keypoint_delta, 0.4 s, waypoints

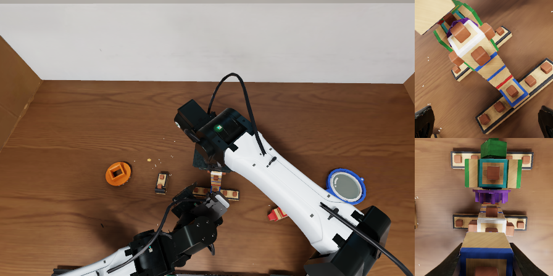R 10 558 242, -1 97 24, 99 4 -12, 31. L -20 620 165, 31 53 79, 69 44 -57, 79. Camera 754, -2 87 49, 100 2 0

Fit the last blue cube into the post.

R502516503539501495478498501 L501495500507499498499498504
